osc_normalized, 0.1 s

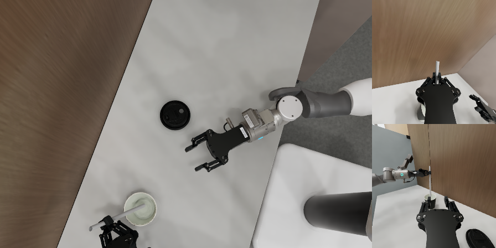R 528 31 184, 70 70 10, 71 -71 0, 44. L 669 227 243, 80 -60 0, -53 -71 46, 8. Camera 517 133 1058, 6 -19 -98, -95 -30 0

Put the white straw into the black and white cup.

[0.000, 0.000, 0.000, 0.000, 0.000, 0.000, -0.24, -0.001, 0.003, -0.073, 0.000, 0.000, 0.000, 0.96]
